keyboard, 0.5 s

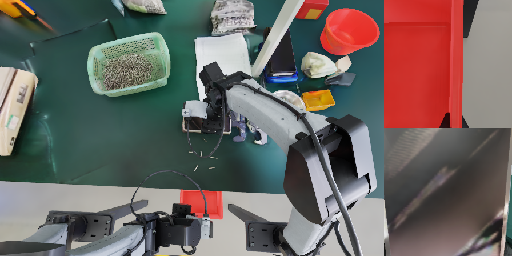R 46 588 214, -21 98 -2, 7 3 100, 73. L 0 666 -104, 49 87 3, -2 5 -100, 3. Camera 609, -1 95 31, 100 1 0

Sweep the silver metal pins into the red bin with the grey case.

R> s1 x41 L> r1 w3 x3
